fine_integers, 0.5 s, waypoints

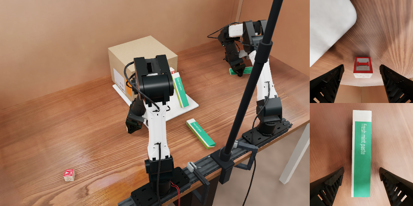R 395 -485 18, -19 -38 -91, -92 39 3, 80. L 319 198 25, 21 30 -93, -80 60 1, 70. Camera -428 527 844, 65 -39 -65, -52 -86 -1
39539,-48518,1755,15189,-22896,3043,8045,31934,19831,2471,-12411,25095,2556,6972

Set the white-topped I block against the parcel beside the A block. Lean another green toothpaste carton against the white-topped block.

39539,-48523,1767,15187,-22893,3047,4002,31991,19804,2421,-12399,25094,2614,2944
